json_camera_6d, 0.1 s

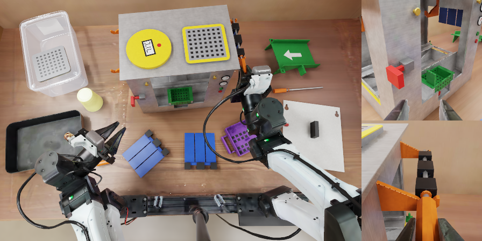R 188 -149 622, -10 -93 36, 99 -10 2, 15. L -178 23 600, 63 -72 29, 77 60 -19, 24. Camera 783, -1 -30 -96
{"right": {"position": [0.188, -0.149, 0.622], "rotation": [-0.017, -0.356, -0.934, 0.995, -0.101, 0.020], "gripper": 0.015}, "left": {"position": [-0.178, 0.023, 0.600], "rotation": [0.040, -0.341, -0.939, 0.775, 0.604, -0.186], "gripper": 0.024}}

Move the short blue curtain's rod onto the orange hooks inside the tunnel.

{"right": {"position": [0.188, -0.149, 0.621], "rotation": [-0.019, -0.362, -0.932, 0.994, -0.103, 0.020], "gripper": 0.000}, "left": {"position": [-0.178, 0.022, 0.600], "rotation": [0.040, -0.342, -0.939, 0.776, 0.603, -0.186], "gripper": 0.024}}
